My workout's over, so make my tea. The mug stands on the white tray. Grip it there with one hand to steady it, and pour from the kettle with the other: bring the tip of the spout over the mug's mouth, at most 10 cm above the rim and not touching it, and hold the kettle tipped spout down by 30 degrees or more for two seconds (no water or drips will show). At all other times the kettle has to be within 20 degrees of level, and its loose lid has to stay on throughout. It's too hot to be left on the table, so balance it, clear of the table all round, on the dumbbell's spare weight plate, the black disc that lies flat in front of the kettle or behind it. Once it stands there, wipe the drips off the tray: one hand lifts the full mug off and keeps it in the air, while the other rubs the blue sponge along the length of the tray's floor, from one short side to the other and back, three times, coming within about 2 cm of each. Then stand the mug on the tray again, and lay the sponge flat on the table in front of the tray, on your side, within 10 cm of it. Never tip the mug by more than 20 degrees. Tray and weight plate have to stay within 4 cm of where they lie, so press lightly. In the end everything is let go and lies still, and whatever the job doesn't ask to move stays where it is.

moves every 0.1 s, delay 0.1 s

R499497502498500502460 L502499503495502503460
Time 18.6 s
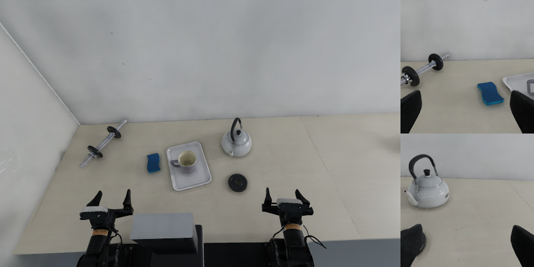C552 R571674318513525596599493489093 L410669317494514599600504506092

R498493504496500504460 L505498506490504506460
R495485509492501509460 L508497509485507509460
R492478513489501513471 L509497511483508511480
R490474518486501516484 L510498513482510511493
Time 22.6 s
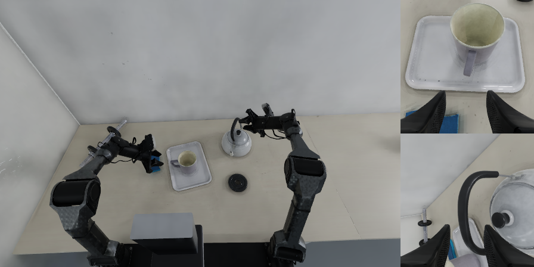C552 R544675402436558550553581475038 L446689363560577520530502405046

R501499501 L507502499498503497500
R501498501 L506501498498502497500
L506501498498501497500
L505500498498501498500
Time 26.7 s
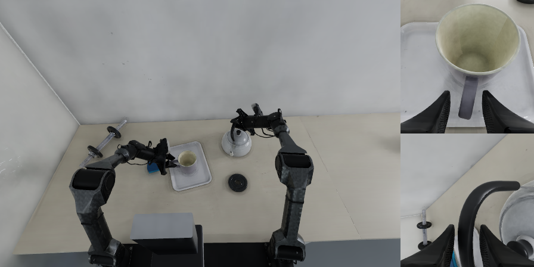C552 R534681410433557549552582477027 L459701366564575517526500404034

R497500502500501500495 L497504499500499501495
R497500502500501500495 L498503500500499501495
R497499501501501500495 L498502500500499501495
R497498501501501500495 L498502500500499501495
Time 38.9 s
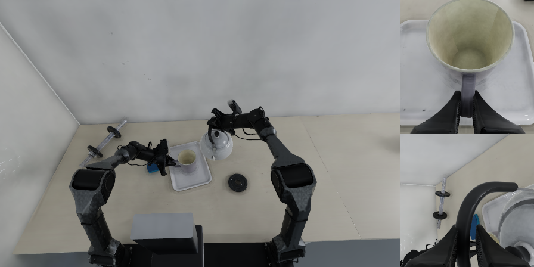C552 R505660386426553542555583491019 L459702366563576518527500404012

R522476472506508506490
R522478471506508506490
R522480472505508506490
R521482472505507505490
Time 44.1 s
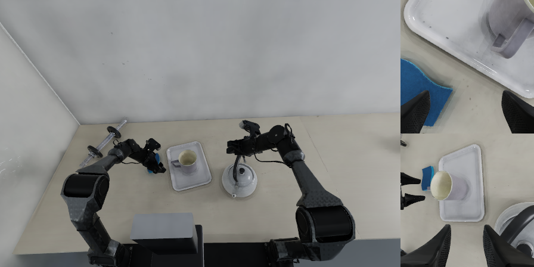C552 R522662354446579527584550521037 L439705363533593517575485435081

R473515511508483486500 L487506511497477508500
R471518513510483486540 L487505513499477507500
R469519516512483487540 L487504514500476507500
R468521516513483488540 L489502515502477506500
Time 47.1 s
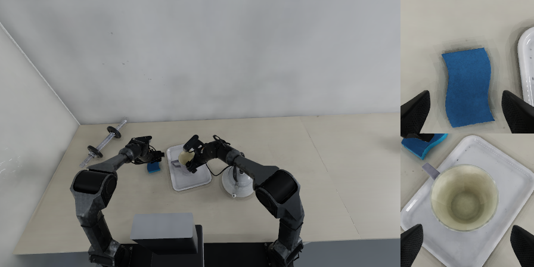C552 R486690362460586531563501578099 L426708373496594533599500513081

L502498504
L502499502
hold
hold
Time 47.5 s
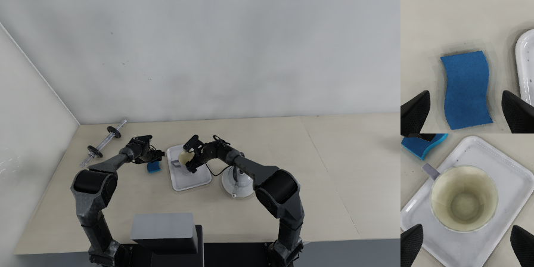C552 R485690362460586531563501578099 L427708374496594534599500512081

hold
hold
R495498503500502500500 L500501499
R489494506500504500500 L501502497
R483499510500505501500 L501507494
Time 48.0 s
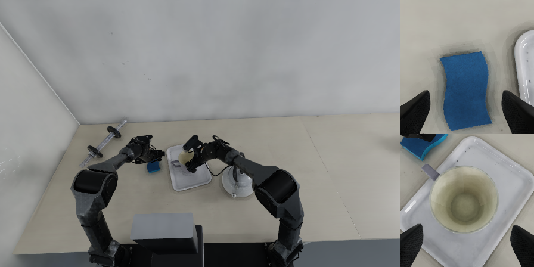C552 R484690363461586532564500577099 L427707374496594535599499512081

R481504512500505501500 L500513492
R484514512500503500500 L500517494
R487519511 L499517498
R492513509 L499514498
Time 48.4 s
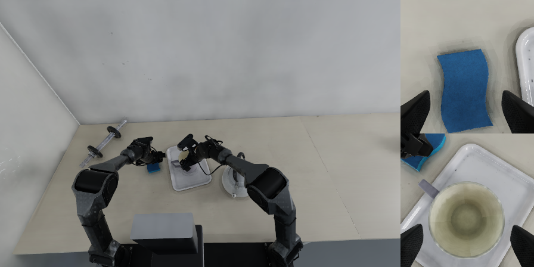C552 R479695366462586533567500575099 L427711374496593535599499512081

R493510508 L499512499
R493507509 L498511499
R492506509 L498511499
R493506507 L498509499
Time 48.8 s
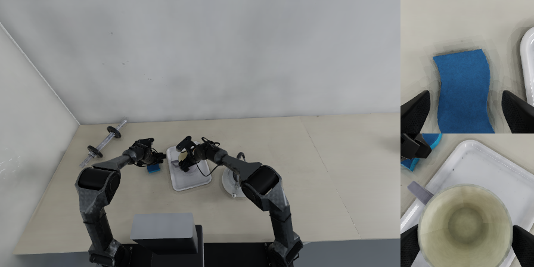C552 R477700368463586534567500574099 L428714374496594535599499512081

R494502505 L498506499
R495501504 L498505499
R495501505 L497505499
R495502506 L498505499
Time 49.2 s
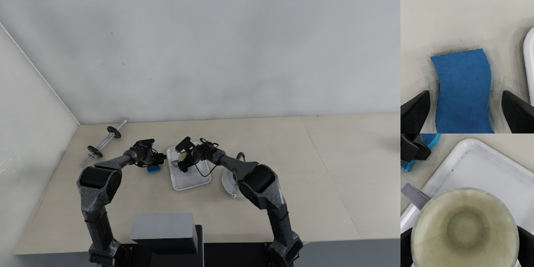C552 R476702369463586534567500575099 L428716374496594535599500512081

R494503506 L498504500
R494502505 L497504499
R495499503 L497503499
R497497502 L498501500
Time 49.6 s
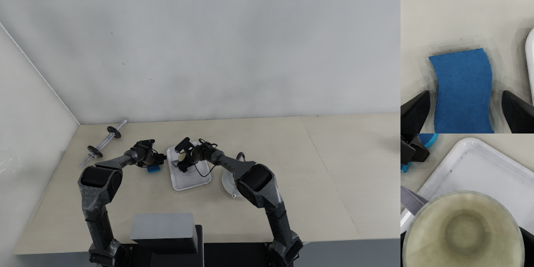C552 R475704370463586534567500575099 L428717375496594535599500512081

R497495502 L498501499
R498495503 L497501499
R498495502 L497501499
R498495502 L497501499
R498495502 L498501499
R498495502 L498501499
R498496502 L498501499
R498496502 L498501499
R499497501 L498501499
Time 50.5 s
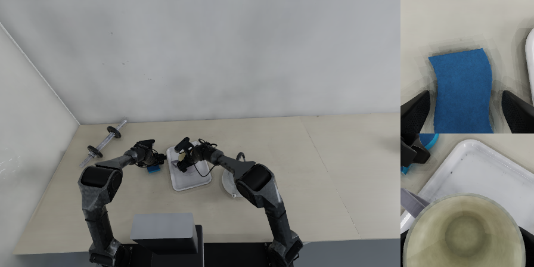C552 R475704370462586534567500575099 L428717375496594535599500512081

R499498501 L499501499
R499498501
R499498501
R500498501
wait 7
L499501499
R499498500 L498502499
R499498500500500500460 L498502499500500501495
R499499500500500500460 L498501499500500501495
R500500500499500500460 L499501499500500500495
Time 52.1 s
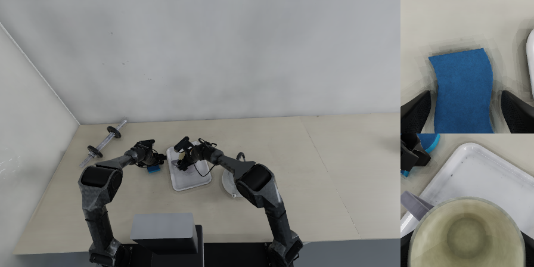C552 R474703370462586535567500575088 L427717375496594535599500512076

R501500500499500500460 L500501499500500500495
R500500499500500500460 L500501499500500500495
L500501499500500500495
L500501499500500500495
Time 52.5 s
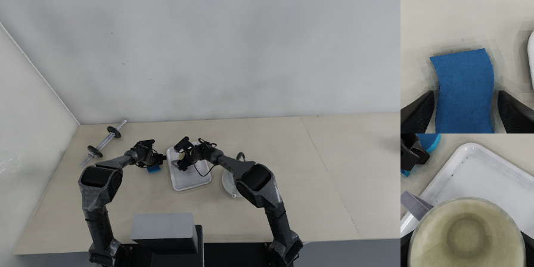C552 R474703370462586534566500575088 L427717375495594535599500512070

L500501499500500500495
L500501499500500500495
L500501499500500500495
L500501499500500500495
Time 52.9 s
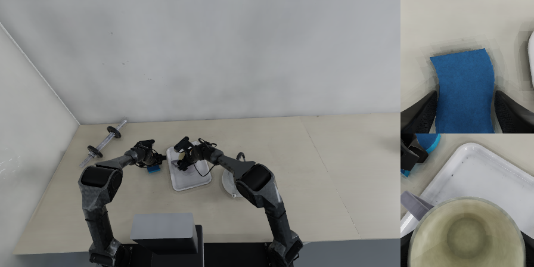C552 R474703370462586534566500575088 L427717375495594535599500512061

L500501499500500500495
L500501499500500500495
L500501499500500500495
L500500499500501500495
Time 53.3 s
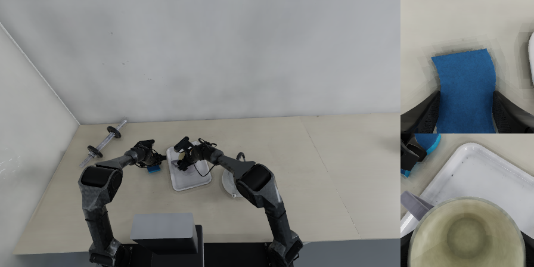C552 R474703370462586534566500575088 L427717375495593535599500512055

L500500499499501500495
L500501499499501500495
L500500499500500500495
L500500499500500500495
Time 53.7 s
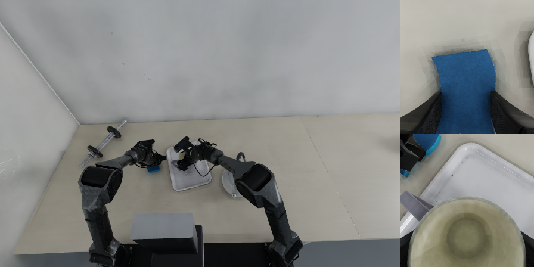C552 R474703370461586534567500575088 L427717375495593535599501512051

L500500499500500500495
L501500499499500500508
R501493500 L500493499
R500485501 L500486499
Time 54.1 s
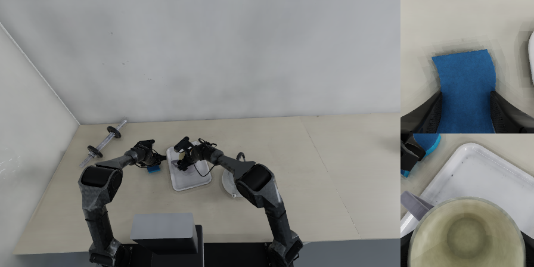C552 R474703370462586534567500574088 L427717374495594535599501512051

R500469501500500501490 L501476498
R499452503502500502490 L503466499501501499500
R508447509503502502490 L510468497501507499500
R518451513504504502490 L516474493501512499500
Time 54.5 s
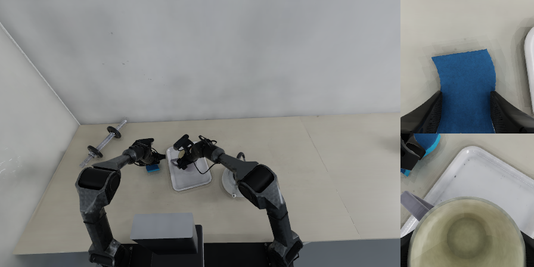C552 R474694370461586534567501574088 L427711374495594534599501510051

R522464514503504501490 L517482492501513499500
R530475516502505500490 L520489489501515499500
R535480518501506500490 L521494486500516500500
R538481518501506500490 L522496486500516500500
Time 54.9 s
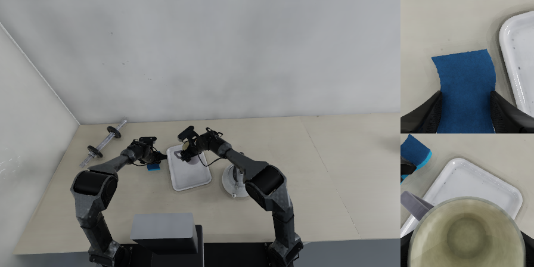C552 R485685375464585538572500569088 L433708370501594534600501492051

R540483518501506500490 L523496488501517499500
R540484517501506500490 L524495489502517498500
R539485515501505501490 L523495489502517498500
R539485516501505501490 L524495488502517499500
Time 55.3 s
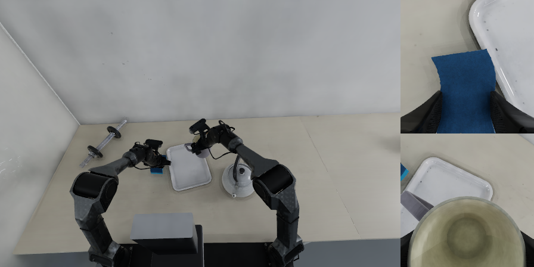C552 R496682380467585540577499564088 L439709367507594533597501476051

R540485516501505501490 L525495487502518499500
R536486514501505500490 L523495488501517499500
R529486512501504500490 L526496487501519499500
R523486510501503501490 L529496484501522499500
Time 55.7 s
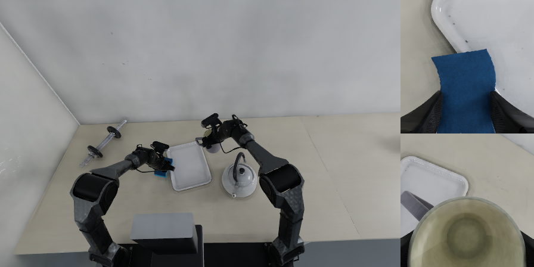C552 R508680385470586542581500559088 L445709364513594530591501458051

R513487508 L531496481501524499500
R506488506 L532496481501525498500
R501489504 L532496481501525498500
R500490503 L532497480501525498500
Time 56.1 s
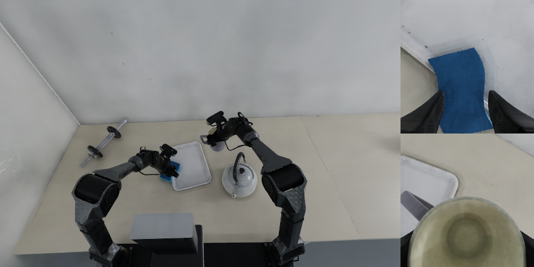C552 R512679386470586542582500558088 L455709359522594526576500435049

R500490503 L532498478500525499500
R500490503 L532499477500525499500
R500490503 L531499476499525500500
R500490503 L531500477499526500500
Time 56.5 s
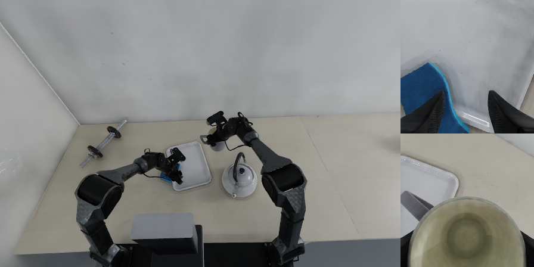C552 R512678386470585542582500558088 L466709352529594519553501415049

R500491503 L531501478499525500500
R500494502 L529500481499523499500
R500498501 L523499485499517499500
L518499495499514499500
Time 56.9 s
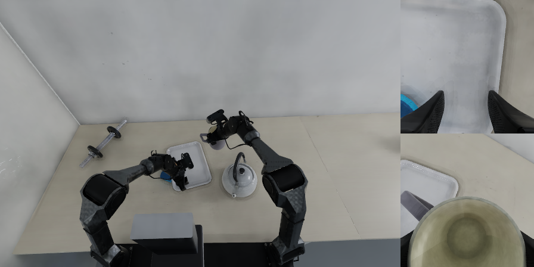C552 R512677387469585543581500558088 L474710348532594512533501406049

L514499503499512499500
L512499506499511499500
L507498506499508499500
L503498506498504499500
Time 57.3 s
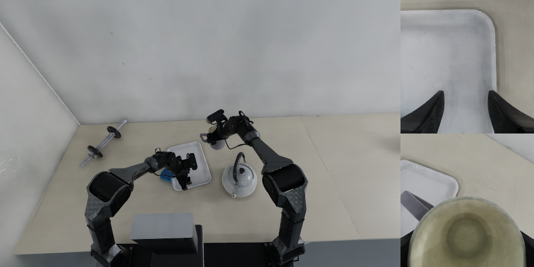C552 R512677387469585543581500558088 L478710350534594509521502402049

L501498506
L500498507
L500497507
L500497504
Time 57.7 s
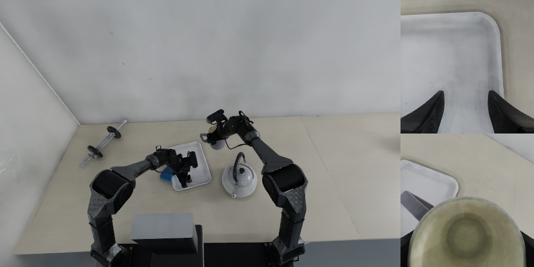C552 R512677387469585543581500558088 L477710353534594508521501402049

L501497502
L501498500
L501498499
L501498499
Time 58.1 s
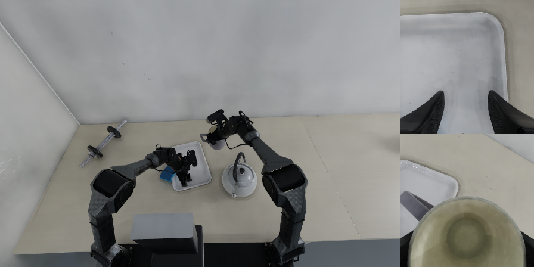C552 R512677387469585543581500558088 L477710353534594508521501402049

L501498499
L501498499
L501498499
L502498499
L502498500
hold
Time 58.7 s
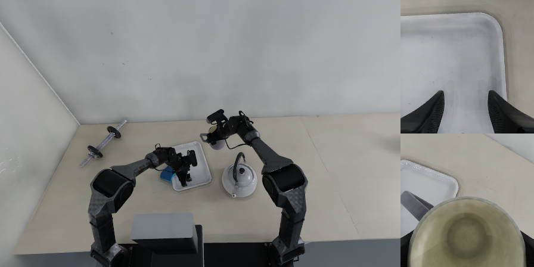C552 R512677387469585543581500558088 L477710353534594507520500402049

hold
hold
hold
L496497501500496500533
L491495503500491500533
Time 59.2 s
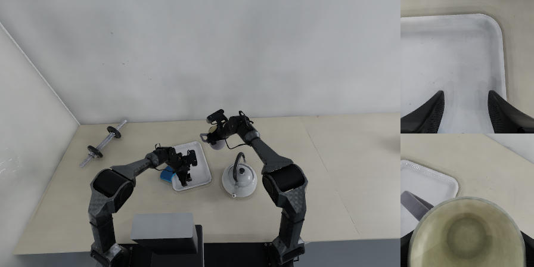C552 R512677387469585543581500558088 L477710353534594507521500402063

L484491506500484500518
L478488507501480500500
L474488509502477500500
L474489510502476500500
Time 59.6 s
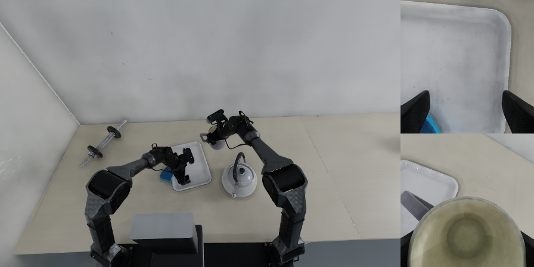C552 R512677387469585543581500558088 L471708354533594512539498408081

L474493511502476500500
L474495511502476500500
L474496511502476500500
L475496510502478500500
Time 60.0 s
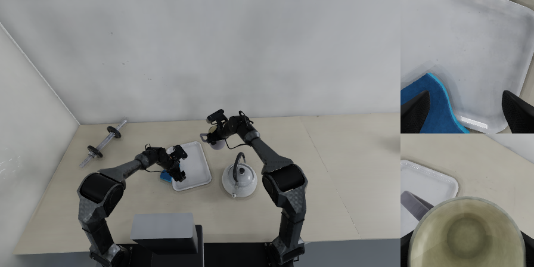C552 R512677387469585543581500558088 L463707357528594519562498422081

L482496508502484500500
L484496507503486501500
L486496506503488501500
L487497506503488500500
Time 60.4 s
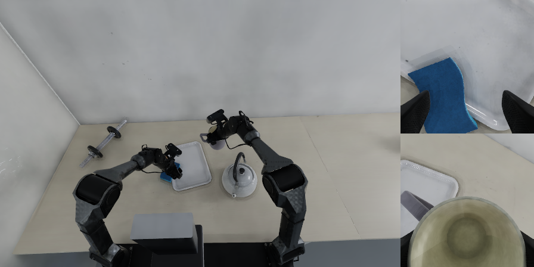C552 R512677387469585543581500558088 L458707358523594524575498434081

L487496506503490500500
L491496504502492500500
L491496504502493500500
L491496504503492500500
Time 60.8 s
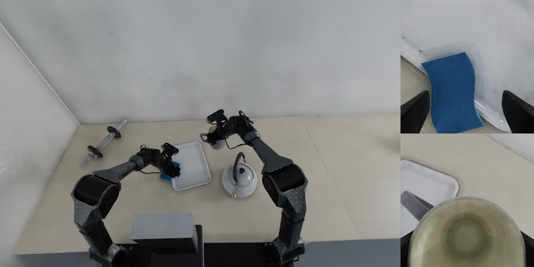C552 R512677387469585543581500558088 L455707359521594526582498442081

L489496505503492500500
L492496504503494500500
L495496503503496500500
L497496502503498500500
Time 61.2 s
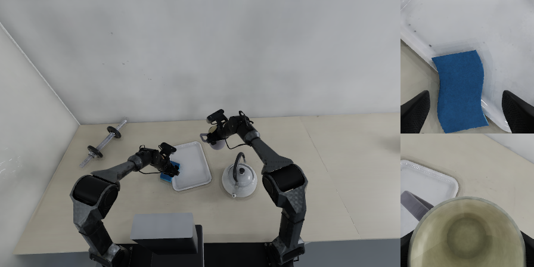C552 R512677387469585543581500558088 L453707360519594527585498447081

L498496502
L498496502
L498496502
L498496502
L498496502
L498496502
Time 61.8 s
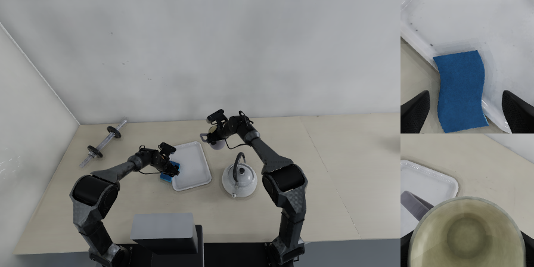C552 R512677387469585543581500558088 L453707360519594528585499448081

L499496502
L499498501
hold
hold
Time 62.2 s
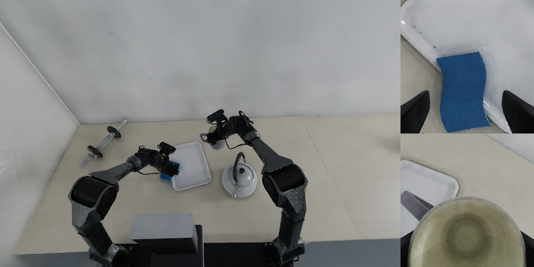C552 R512677387469585543581500558088 L452706360519594530585500448081

hold
L497503497
L494506494501501498500
L496511496
L500513500
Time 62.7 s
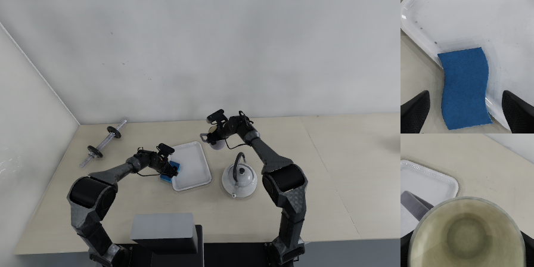C552 R512677387469585543581500558088 L450708359520593531585500447081

L503513503
L503514503
L502513500
L502512500
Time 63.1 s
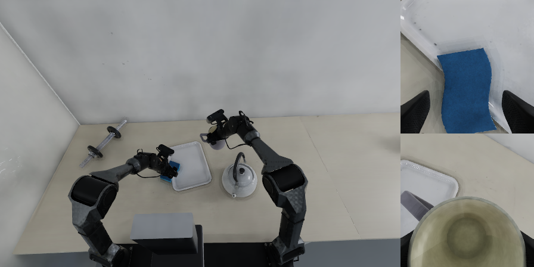C552 R512677387469585543581500558088 L451710360520593532585500447081

L503513500
L503514501
L503514501
L503510501
